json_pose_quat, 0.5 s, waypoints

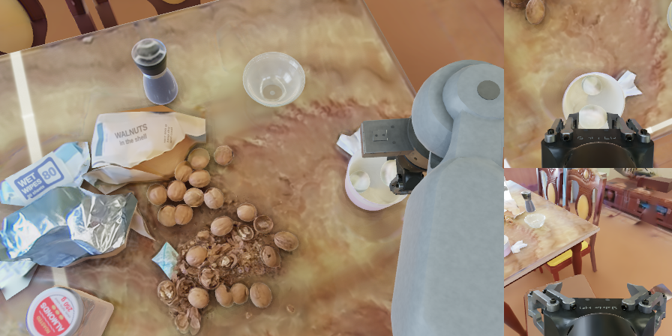R 300 -462 294, 74 31 -60, 39 -92 1, 102. L 457 98 103, 8 -18 -98, 76 -62 17, 44. Camera 421 448 757, 28 -25 -93, -65 -76 1
{"right": {"position": [0.300, -0.462, 0.294], "rotation": [0.085, -0.877, -0.179, -0.438], "gripper": 0.102}, "left": {"position": [0.457, 0.098, 0.103], "rotation": [0.097, 0.901, 0.423, -0.003], "gripper": 0.044}}

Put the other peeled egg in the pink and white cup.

{"left": {"position": [0.461, 0.091, 0.075], "rotation": [0.099, 0.901, 0.423, -0.001], "gripper": 0.040}}
